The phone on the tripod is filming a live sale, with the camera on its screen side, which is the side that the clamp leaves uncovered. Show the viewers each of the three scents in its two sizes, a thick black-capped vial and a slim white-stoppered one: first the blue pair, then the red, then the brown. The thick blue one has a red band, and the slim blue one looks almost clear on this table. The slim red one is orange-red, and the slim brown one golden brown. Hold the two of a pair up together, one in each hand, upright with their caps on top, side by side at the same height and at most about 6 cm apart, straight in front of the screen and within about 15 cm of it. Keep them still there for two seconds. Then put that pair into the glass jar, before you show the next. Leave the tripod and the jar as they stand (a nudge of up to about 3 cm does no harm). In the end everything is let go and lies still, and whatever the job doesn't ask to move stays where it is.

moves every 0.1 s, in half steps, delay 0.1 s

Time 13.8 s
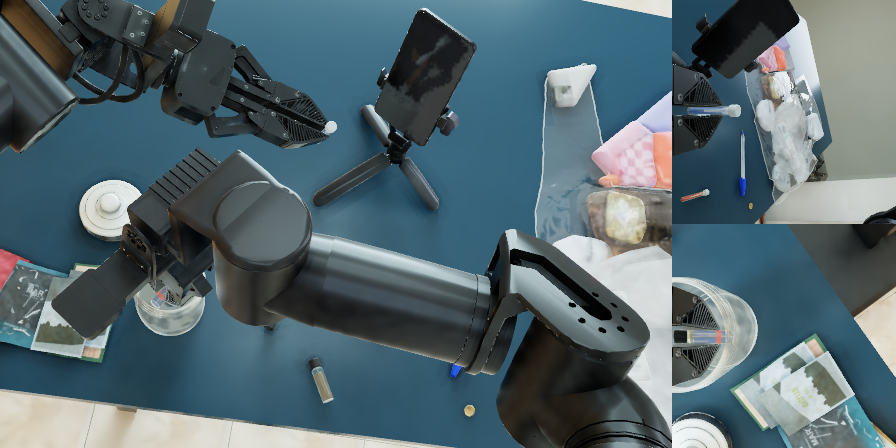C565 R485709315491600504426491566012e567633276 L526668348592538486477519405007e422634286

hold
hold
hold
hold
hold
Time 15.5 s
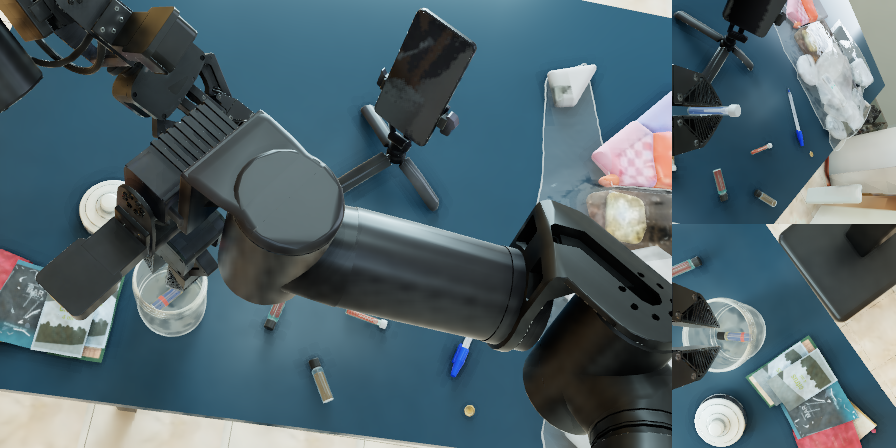C565 R487687314490599503427491568016e573626278 L509675342573564477450527418007e414627287

R609512498495550505513 L444514458531530533494e460480489
R617532489492556508513 L445516454532528535494e461484485
R625550487488562509510 L454516448529528534494
R627556489489566507500 L456518441529530534494
R625560489489568507500 L462520439529530534494
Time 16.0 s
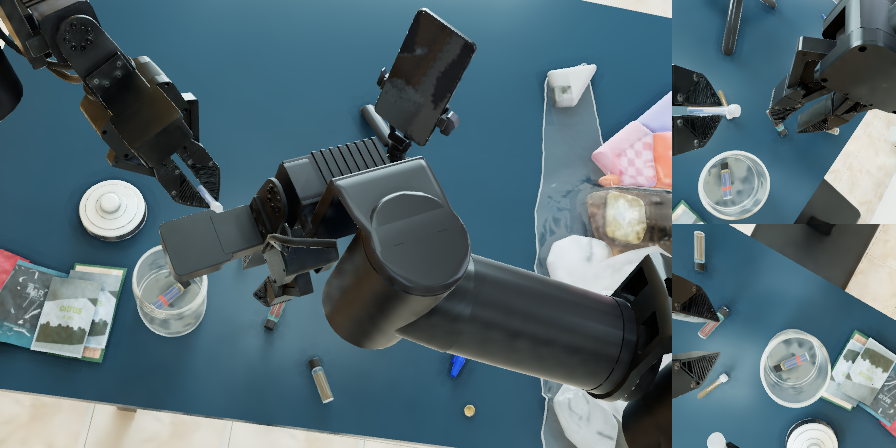C565 R514691313485599504468491594028e593628268 L495680331543589483423526441007e405622284

R619560491489566507500 L468520438529528534494
R607554492489562505500e540526438 L473520443528526530494
R599550492490558502500e528526446 L478518444525524527494
R573536496494544501500 L483518457517518520494
R552530495494532501500 L491516465512514516494
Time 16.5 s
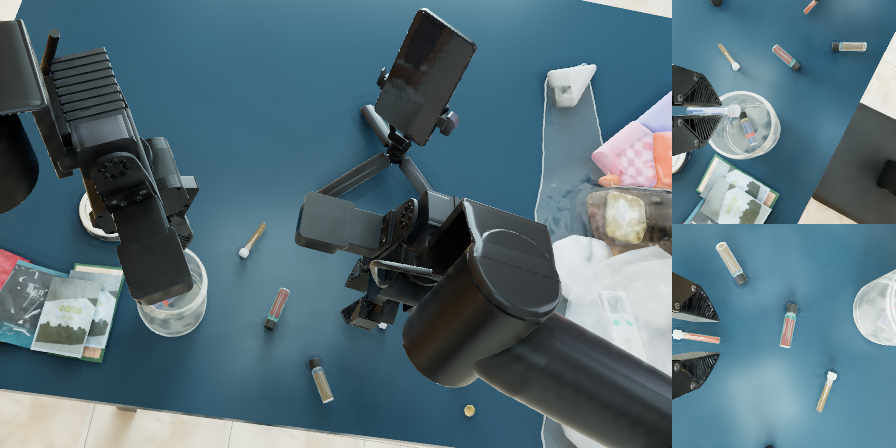C565 R542704313484598506521498598029e604635253 L487686319514599501407514465007e400619282

R524516496496516501500 L496510483506506509494
R510506500498506500500 L501502489
L503498497
L503498497
L503498497
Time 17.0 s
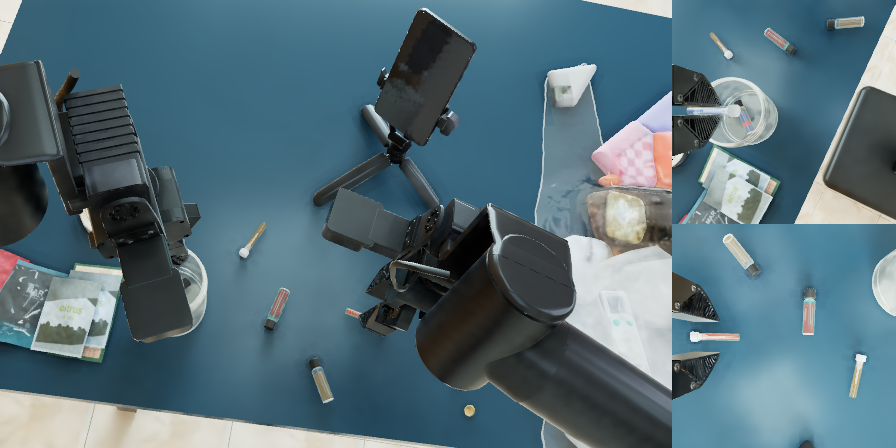C565 R546707312484599505531500595029e605638249 L486687316509599505406510469007e400620281

L503500497
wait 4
R500508500 L504520499
R500518498 L506542499
R497526497 L505564497
R495530497500502500500 L503572497
R498530499 L503572495
R498528499 L502570493
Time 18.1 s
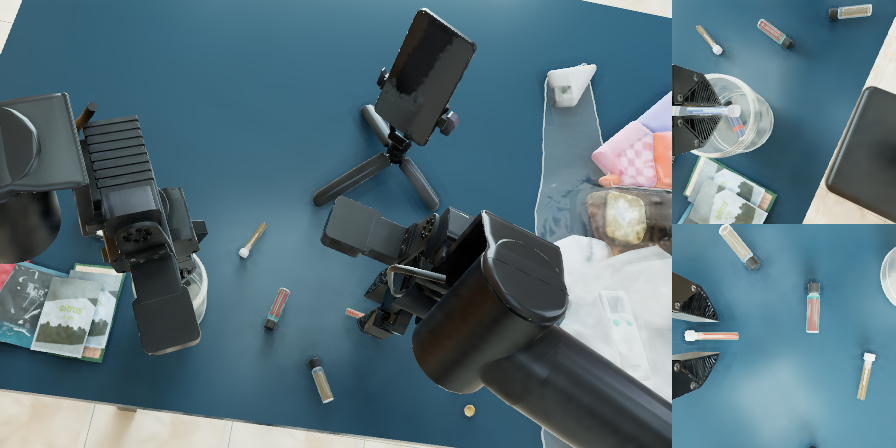C565 R547713312484599506533500595029e604640248 L487699316509599505405511469007e402623281

R498524499 L500560494
R498520499 L501552496
R498512500 L501536498
R498506500 L499524496e502516493
R498502500500500500471 L500512498500500498514
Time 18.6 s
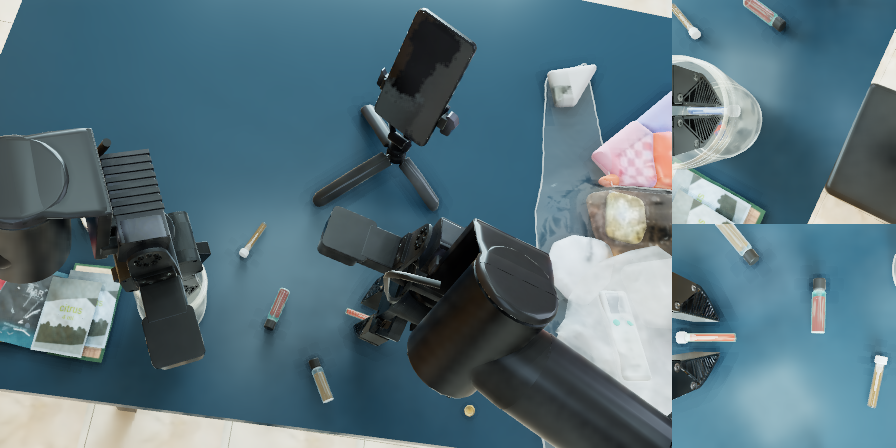C565 R547717312484599505533500594029e603642247 L488710315509599505405510469007e404628281

R498502500500500500471 L500506498500500498505
R499500502500500500480
R498500500500500500494 L497502503
R498500500500500500494 L496502501
R498500500500500500494 L496502501
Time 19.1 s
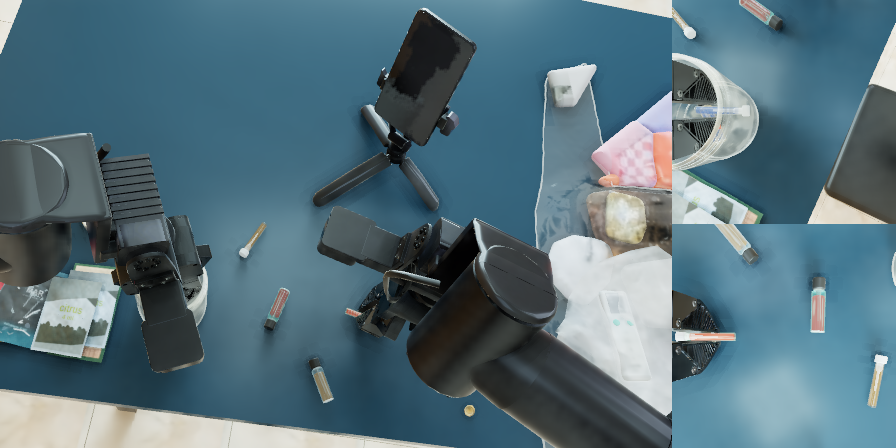C565 R547718312484599505533500594007e603642247 L488711315510599505405511470012e404629280

hold
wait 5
R500484500 L498480500
R500468500 L498462500
R501456512510486491494 L499430502
R506456523516476484494 L497412503
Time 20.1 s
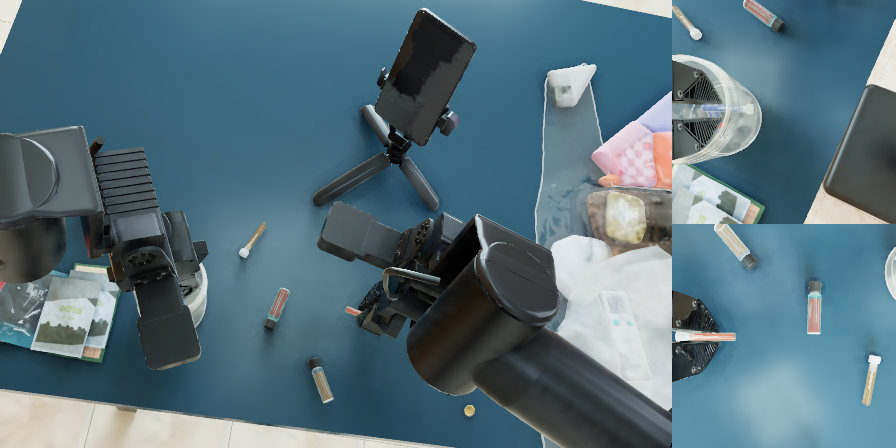C565 R546714312485599506532499595007e603640248 L487707315510599504405511469012e403627280

R507454527523466478494 L498398507
R508452533526462473494 L495394505
R506452533527458467494 L508420506506506500500
R507450537530458464494 L518448506511512501500
R505450536530456462494 L531478499513518501517
